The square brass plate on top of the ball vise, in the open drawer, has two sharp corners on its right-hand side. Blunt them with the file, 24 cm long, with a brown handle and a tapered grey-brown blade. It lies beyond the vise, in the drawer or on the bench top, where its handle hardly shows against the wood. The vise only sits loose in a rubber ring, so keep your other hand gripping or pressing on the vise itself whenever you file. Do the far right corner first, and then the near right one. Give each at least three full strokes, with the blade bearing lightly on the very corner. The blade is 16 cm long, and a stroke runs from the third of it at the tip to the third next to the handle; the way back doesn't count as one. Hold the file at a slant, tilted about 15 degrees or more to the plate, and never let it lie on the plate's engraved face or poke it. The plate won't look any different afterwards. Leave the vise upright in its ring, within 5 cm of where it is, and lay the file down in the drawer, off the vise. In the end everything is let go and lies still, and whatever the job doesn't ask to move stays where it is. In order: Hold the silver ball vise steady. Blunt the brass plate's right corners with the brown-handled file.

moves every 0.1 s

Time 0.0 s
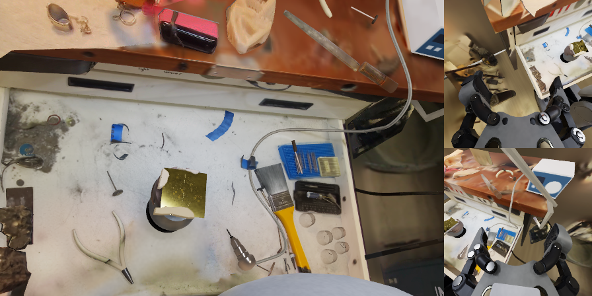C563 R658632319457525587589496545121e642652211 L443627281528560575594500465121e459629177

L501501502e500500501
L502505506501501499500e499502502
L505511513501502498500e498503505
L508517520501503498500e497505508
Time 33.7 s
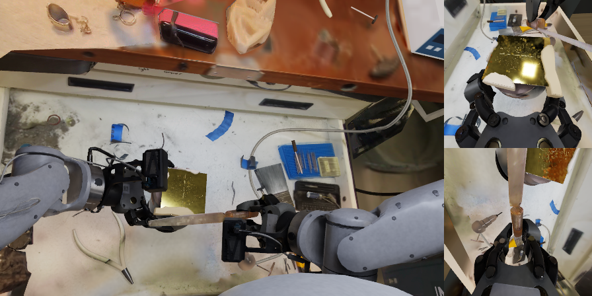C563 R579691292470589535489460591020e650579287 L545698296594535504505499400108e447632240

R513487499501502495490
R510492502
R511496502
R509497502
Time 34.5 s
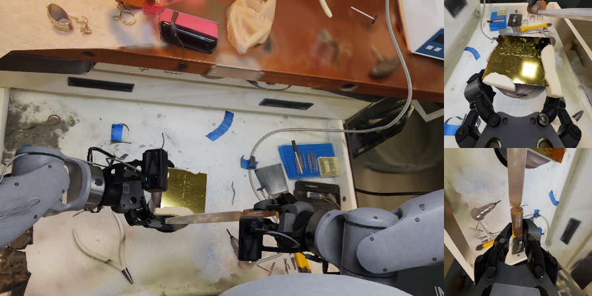C563 R586687293472589536488460591020e655573284 L545698296594535504505499400108e447632240

R505498501
R503499501
hold
hold
hold
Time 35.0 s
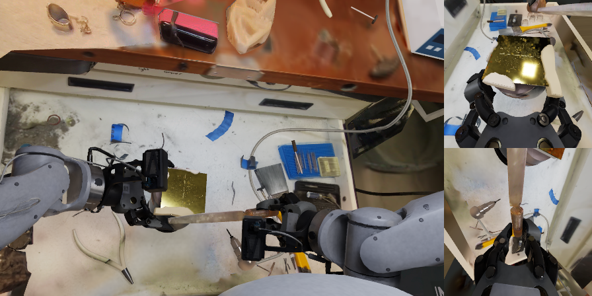C563 R587687293472589536488460591020e656573283 L545698296594535504505499400108e447632240

L500500501501500500514
L501500501501500500514
L501500500500500500512
L501500499
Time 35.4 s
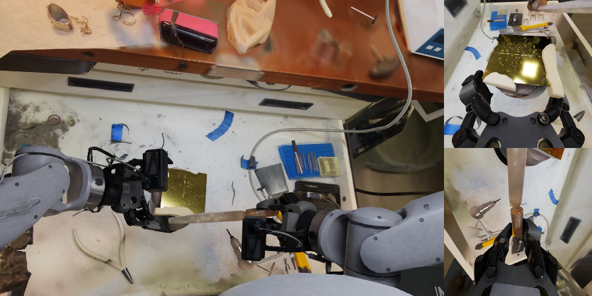C563 R587687293472589536488460591020e656572283 L545698296593535504505500400120e447632240

hold
hold
hold
L495498499
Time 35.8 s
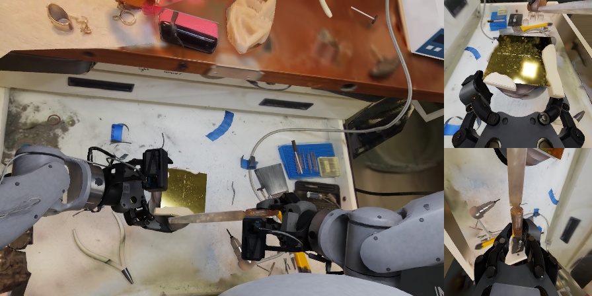C563 R587687293472589536488460591020e656572283 L545698296594535504505499400120e446632240

L489496499
L487496499
L487495500
L487494499
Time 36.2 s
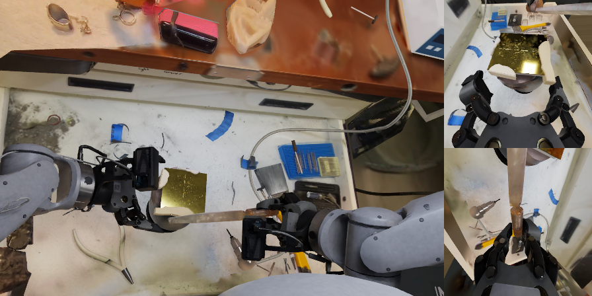C563 R587687293472589536488460591020e656572283 L540696296594535504504499400120e444630239

L486495499
L486495499e490487502
L485495499e489487502
L490497499
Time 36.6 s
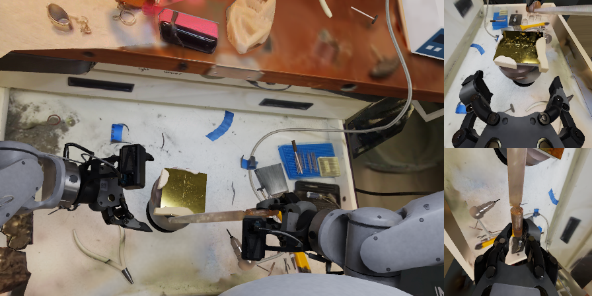C563 R587687293472589536488460591020e656572283 L535694296594535504505499400120e440626239

L491496499
L490494498
L487494499
L489494500
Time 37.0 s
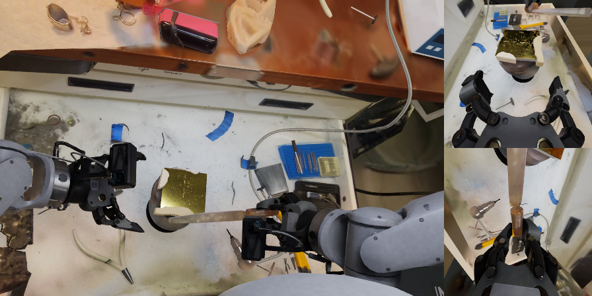C563 R587687293472589536488460591020e656572283 L531693295594535504504499400120e438623238

L490495500
L491495500e494490503
L492496500e494490504
L492494500
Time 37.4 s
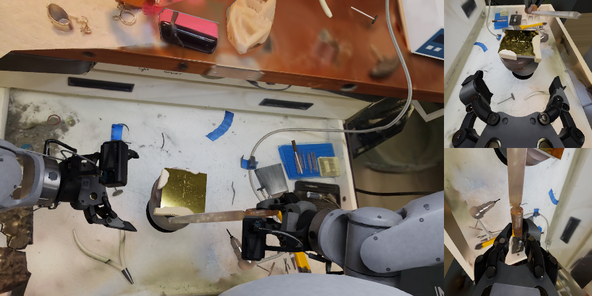C563 R587687293472589536488460591020e656572283 L528691295594535504505499400120e436620238

L491490500
L490488500
L490487501
L491488501
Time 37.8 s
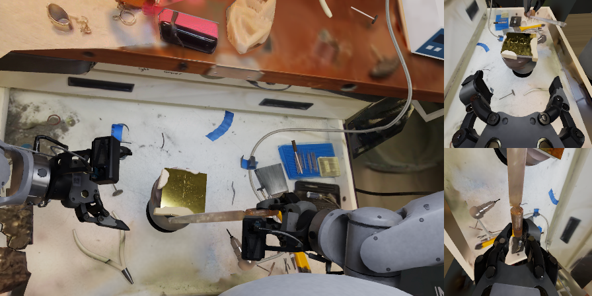C563 R587687293472589536488460591020e656572283 L524686295594535504504499400120e434617237

L494492501
L497497501
hold
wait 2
R502498501498505500490
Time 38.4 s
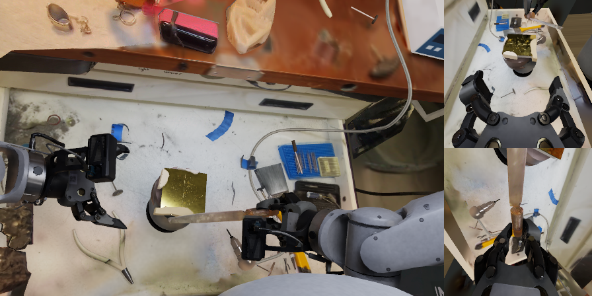C563 R587687293473589535489461591020e656573283 L523685295594535504505499400120e433616237

R503497502496509499490
R502495503494513499490
R502495504493516499490
R502496503492517499490
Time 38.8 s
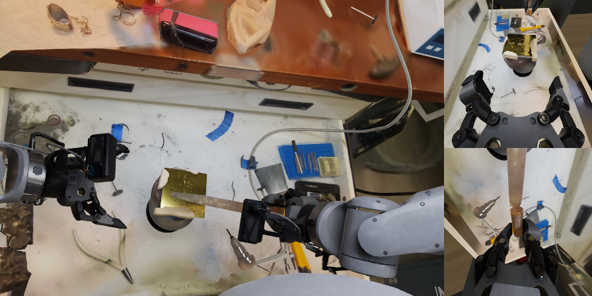C563 R589686293481593531507469595020e657573282 L523685295594535504505499400120e433616237

R501496503492517499490
R499497503493518499490
R499498503493518499490
R498499501492517499490
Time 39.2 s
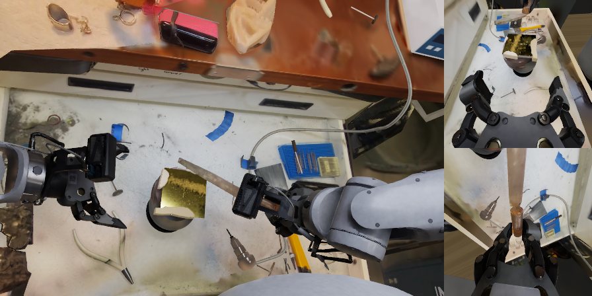C563 R590685293490596525531479593020e658576282 L523685295594535504505499400120e433616237

R498500501492517499490
R497501501492517499490
R496502500492517499490
R495503500492517499490
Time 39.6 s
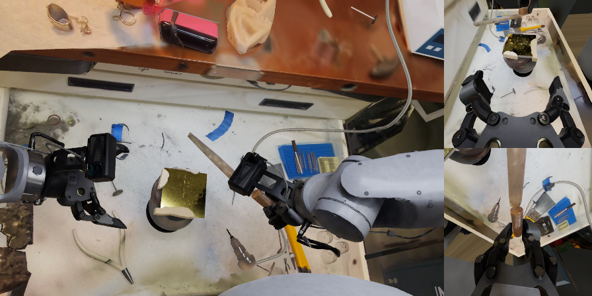C563 R590685293497599515553489584020e656580284 L523685295594535504505499400120e433616237

R494504499491517499490e489503508
R493507499491517499490e486503509
R493508502493516499490
R491512502493516499490
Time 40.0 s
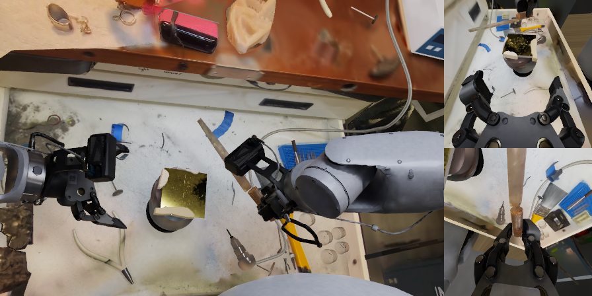C563 R588687292501600504572497569020e652582287 L523685295594535504505499400120e433616237

R489516500492517499490
R486525500492515499490e476513513
R483532501493513499490e471514514
R488527501495509498490
